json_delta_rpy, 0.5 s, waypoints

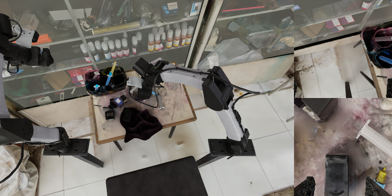R 272 44 49, 5 37 -93, 99 -12 1, 54. L 277 442 310, 49 0 -87, -1 -100 0, 94. Camera -182 1 837, 48 1 -88, 0 -100 -1

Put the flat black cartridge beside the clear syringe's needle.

{"right": {"position": {"x": -1.9, "y": -1.1, "z": -29.2}, "rotation": {"roll": -1.8, "pitch": 0.8, "yaw": -1.5}}}
